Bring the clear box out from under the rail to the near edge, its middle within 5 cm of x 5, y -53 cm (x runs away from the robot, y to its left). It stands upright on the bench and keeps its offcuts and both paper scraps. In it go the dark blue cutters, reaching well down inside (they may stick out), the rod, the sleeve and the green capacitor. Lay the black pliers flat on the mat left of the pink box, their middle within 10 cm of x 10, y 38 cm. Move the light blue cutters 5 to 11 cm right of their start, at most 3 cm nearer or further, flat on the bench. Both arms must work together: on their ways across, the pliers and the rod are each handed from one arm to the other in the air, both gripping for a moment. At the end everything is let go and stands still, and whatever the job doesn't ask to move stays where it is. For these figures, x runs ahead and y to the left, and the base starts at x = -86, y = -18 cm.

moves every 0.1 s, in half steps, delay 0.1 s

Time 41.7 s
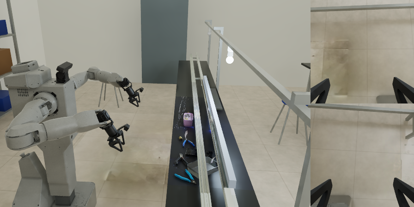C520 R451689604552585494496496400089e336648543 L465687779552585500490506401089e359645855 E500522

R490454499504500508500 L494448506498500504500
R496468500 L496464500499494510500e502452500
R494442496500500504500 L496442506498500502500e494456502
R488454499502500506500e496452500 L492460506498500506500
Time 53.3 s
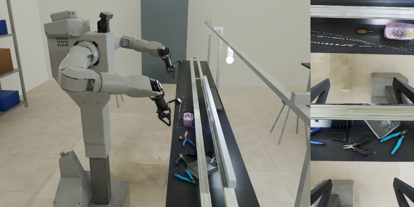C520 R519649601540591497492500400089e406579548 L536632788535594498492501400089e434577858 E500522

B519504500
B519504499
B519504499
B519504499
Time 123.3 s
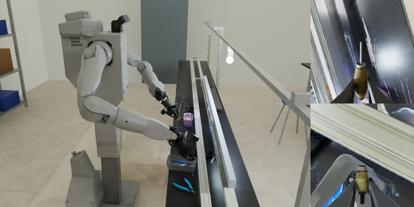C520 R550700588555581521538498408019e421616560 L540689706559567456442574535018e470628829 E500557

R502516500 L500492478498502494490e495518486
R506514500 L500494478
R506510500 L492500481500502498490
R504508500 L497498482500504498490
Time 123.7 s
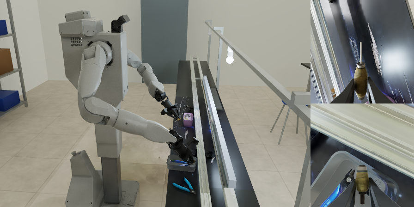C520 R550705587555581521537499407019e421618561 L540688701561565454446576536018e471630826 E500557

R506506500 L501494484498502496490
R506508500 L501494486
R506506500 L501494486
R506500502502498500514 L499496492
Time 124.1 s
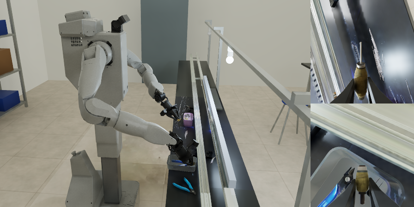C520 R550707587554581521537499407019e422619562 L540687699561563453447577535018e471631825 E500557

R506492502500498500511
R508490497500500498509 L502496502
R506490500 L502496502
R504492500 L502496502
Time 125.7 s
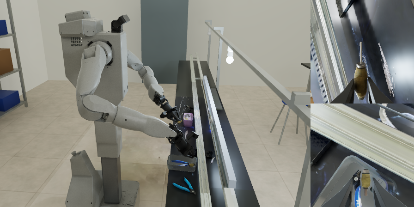C520 R549693590555581522540498408028e419612558 L541687686564556447455583534018e474637817 E500557

R450484556496482506500 L494498428491508491490e498534454
R448490558498482506500 L492500428491508493490e496534452
R450490558498484506500 L490502429489508493490
R452488556496484506500 L494500428489508491490
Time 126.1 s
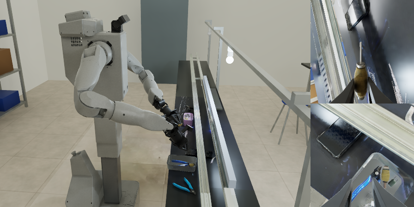C520 R540690603549582528551500414028e417607555 L540687673564549441462587531018e474642808 E500557

R452484554496482504500 L496498430491508491490
R456482554496482504500 L496498428491508491490
R454484554496484504500 L496496428491508491490
R454486556496484504500 L494498428491508493490
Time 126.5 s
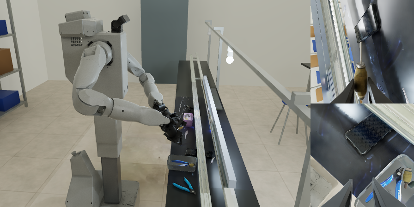C520 R533687613544584531559499420028e416605554 L541687662565541436469591528018e475646800 E500557

R471490534498490504500 L492498452494506496490
R478492528498492504500 L495498460496506496490
R480492532498490502500 L495496462496506494490
R479492534496490502500 L499500466496504494490
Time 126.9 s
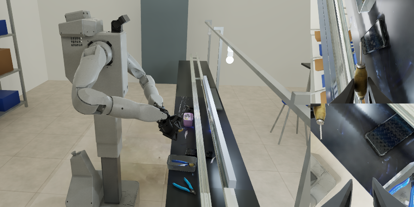C520 R527685621540585534566500424028e415604554 L540687653563537432474593525018e476648793 E500557

R486492527498494502500 L496498470
R498492522 L496494472496502498490
R503494518500498500500 L496496476496502496490
R506496520 L496498478
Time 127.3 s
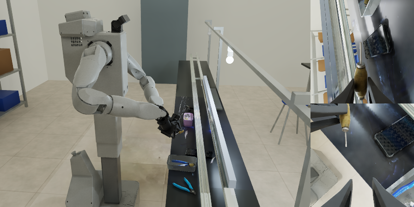C520 R525684625537586534568499427028e416604554 L540686648564533431476594524018e477650789 E500557

R505498518500498502500 L497500482498504498490
R503498516 L497500484
R509498513 L499498484
R511498511 L499498482498502498490
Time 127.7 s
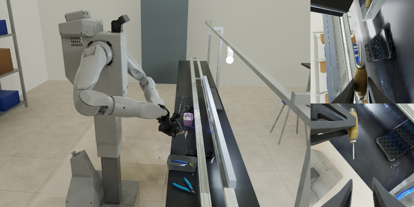C520 R526683628537586534569500428028e417607555 L540687645563532429478595523018e477650787 E500557

R509498511e516498501 L497496482
R503500508e512492499 L497496488
R506494500 L498498494
R510490495
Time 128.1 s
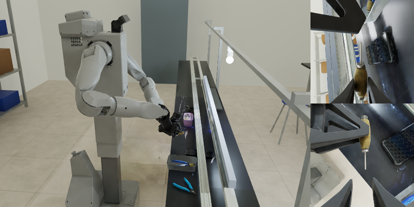C520 R526684632535587536570501429028e419607555 L540687643563531429479595522018e477651786 E500557

R504496496
R502498496 L498498498
R502498496
hold
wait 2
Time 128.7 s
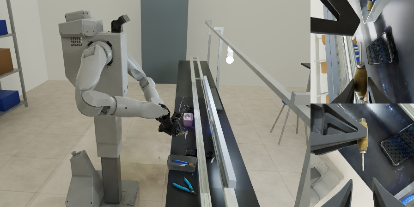C520 R526684631535587535570501428028e419607555 L540687643563531429479595522018e477651785 E500557

hold
R506502506509498487500
R513504511520498476500
R509512509526498474500
R503520508526498476500
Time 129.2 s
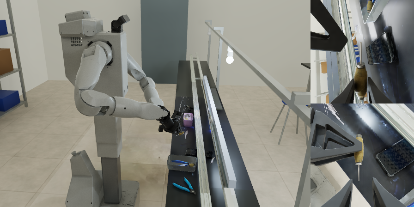C520 R531682633546577544571498429028e418607555 L540687643563531429479595522018e477651785 E500557

R501522512517500487500
R501520512508500495500
R505512516
R507508517506498498500
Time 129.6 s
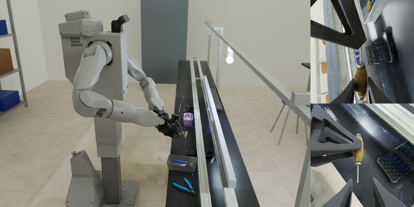C520 R531686633552569551570499429028e415608555 L540687643563531429479595522018e477651785 E500557

R507508515
R507510513
R505508514
R503504512
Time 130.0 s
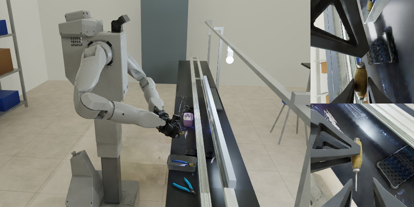C520 R533687635553567552570499429028e416610556 L540687643563531429479595522018e477651785 E500557

R501502508
R498502504500500500472
R498500504500500500472
R498500504500500500486
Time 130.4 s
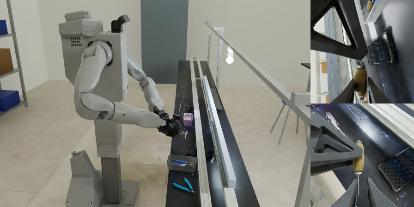C520 R533687636552567553571500430008e417611557 L540687643563531429479595522018e477651785 E500557

R500504498
hold
R502502496
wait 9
L500498498500500500527
L500498498500500500527
L500498500500500500523
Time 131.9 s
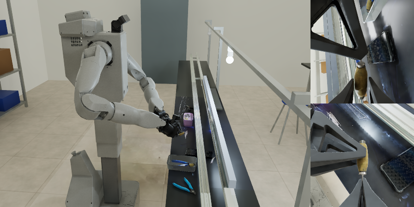C520 R533688636553567552570499429002e417612557 L540687643563531428479595522030e477651785 E500557

R493494515 L504502504500498500505
R493494513 L504502504
R495494510 L502502502
R496496506
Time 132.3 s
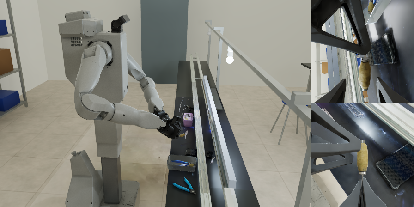C520 R534689634553568551570499429002e416611557 L539686643562530428479595522043e477651786 E500557

R487498485 L487494519503494510500
R475498464 L473488536506490522500
R469502442498506500499 L462478549506488528500
R472508424494514502499 L475482564508486529500
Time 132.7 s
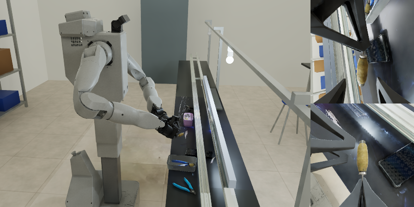C520 R531688632553567552570500429002e415609556 L535685646562538431469592523043e476650788 E500557

R484512423494524506499 L486486571506486528500
R490514427497532508499 L490486571506486526500
R494516428495534508499 L492490571506488524500
R492520428495534510499 L494490571506490524500e478494546
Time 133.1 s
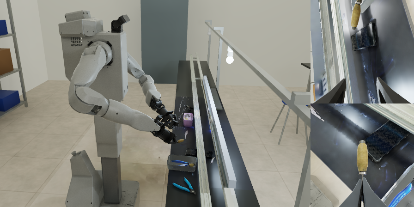C520 R529690617559570540556500417002e411601553 L532682659559553439450583523043e474648797 E500557

R492520430497534510499 L500490572506488524500e475494542
R496518428495534508499 L500494574508486523500
R496518426495534508499 L494500573508488527500
R496520430495532508499 L499492568506488524500
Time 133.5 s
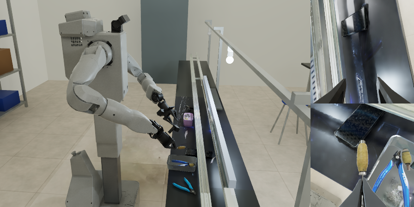C520 R528693605563574524534502406002e409599552 L531681672553566447434571522043e471646805 E500557

R496514452496520506499 L506490546503492512500e484498521
R499516464496516504499 L503494540505492512500e481502518
R499520466496518504499 L495500541505492516500
R501522468498520504499 L487500537503494518500
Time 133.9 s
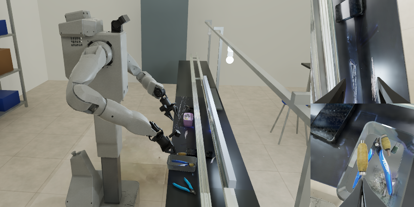C520 R528697595562577512519500402002e408599552 L533679682549573452425563519043e469645810 E500557

R500516480498512502499e494518506 L498498528503496510500
R500518494e495522508 L506496528502496506500
R496526496 L502498522503496508500e484506505
R494530498 L500498520503496508500e482510501
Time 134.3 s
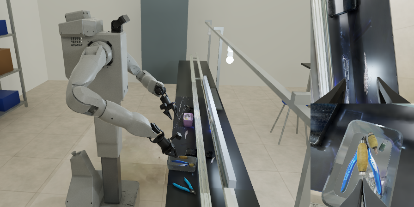C520 R529699591563578506511499401002e408602553 L531679687543578455419555519043e468644813 E500557

R498522496 L499498516500496504500
R500516498 L491502511500498506500
R502514498 L493500513500498506500
R502516498 L501498518502498506500
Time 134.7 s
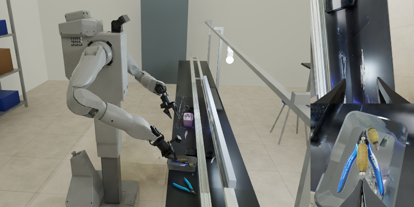C520 R528703590562578506511499401002e408604554 L531678689542580456417553517043e466645813 E500557

R502514500 L503498516502498504500e486508499
R500508500500500500520 L501498510e486510497
R500502500500500500520
R500500498500500500515 L488506495
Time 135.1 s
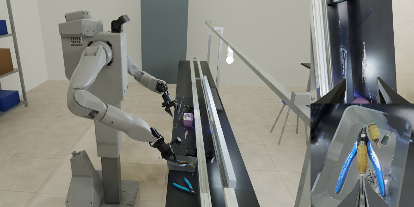C520 R528705591562579506511499401012e408606554 L534678693542581458416552516043e465645814 E500557

L494500496
L496498496
hold
hold
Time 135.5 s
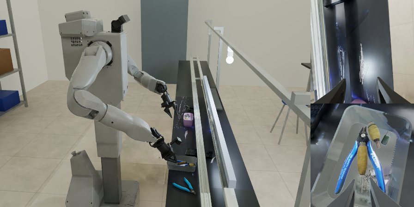C520 R528705590562579506511499401020e408605554 L532678693541581458416552516043e465645814 E500557

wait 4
R498474500
R496448500
R492432497
R495422490
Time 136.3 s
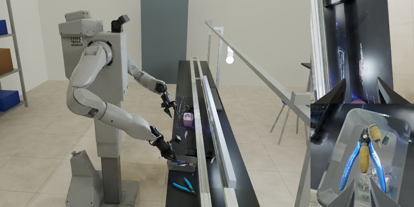C520 R527701591561579507511500401020e408602553 L532678693541581458416551516043e465645814 E500557

R493428485
R489430487
R487434483
R486432481
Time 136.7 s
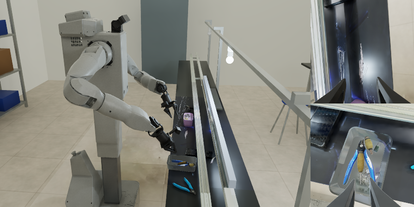C520 R527687589562578507511500401020e407589549 L532678693541581458416551516043e465645814 E500557

R488442481
R493450485
R493466491
R496474496
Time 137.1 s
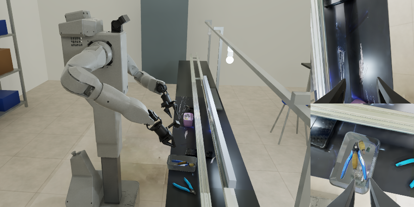C520 R525676584561579505511498401020e406577547 L532678693541581458416551516043e465645814 E500557

R498486502
R500492502
R500496504
R500496504
R500496504
R500496504
R500498504
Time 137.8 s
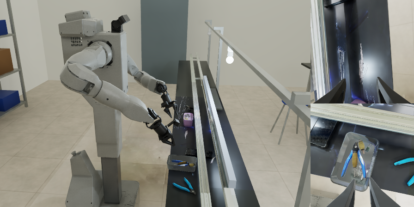C520 R524675585561579506511498401020e406574547 L532678693541581458416551516043e465645814 E500557

hold
hold
hold
hold
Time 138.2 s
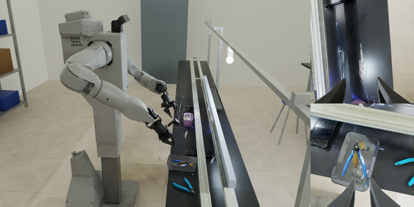C520 R524674585561579506511498401020e406574547 L532678693541581458416551516043e465645814 E500557

hold
hold
hold
hold
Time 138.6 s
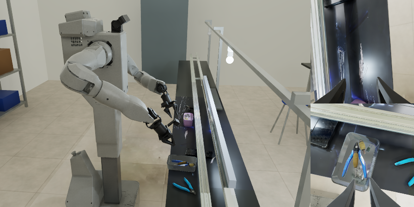C520 R524674585561579506511499401020e406574547 L532678693541581458416551516043e465645814 E500557

hold
hold
hold
hold
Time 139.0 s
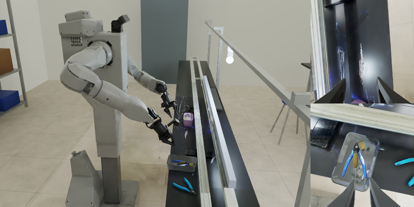C520 R524674585561579506511499401020e406574547 L532678693541581458416551516043e465645814 E500557

done
